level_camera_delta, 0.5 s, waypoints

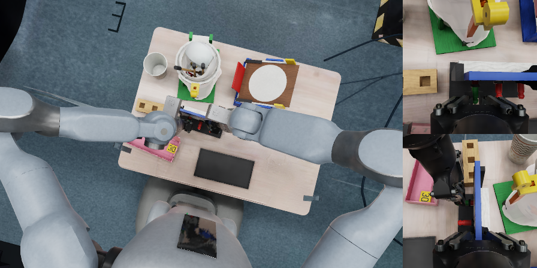R 18 1018 100, -36 93 11, 30 0 95, 8. L -51 1061 92, 23 97 12, 94 -18 -30, 11. Camera 1138, 0 100 5, 100 0 0

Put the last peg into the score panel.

R497503490497499500492 L504499511502499501489
